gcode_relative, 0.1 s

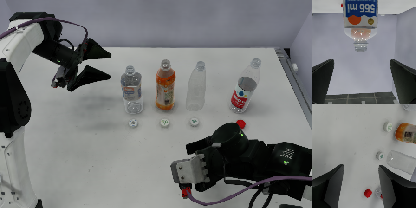R 179 -110 125, 41 56 -72, 76 22 61, 56. L 434 160 205, 4 -76 -64, 100 7 -1, 91. Camera -115 4 709, 63 0 -78, 0 -100 0

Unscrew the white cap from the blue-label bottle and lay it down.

T1 G91 G1 X-0.6 Y-0.3 Z-1.0 A0.0 B0.0 C0.0 S56.7
T2 G91 G1 X0.0 Y0.0 Z0.0 A0.0 B0.0 C0.0 S91.5
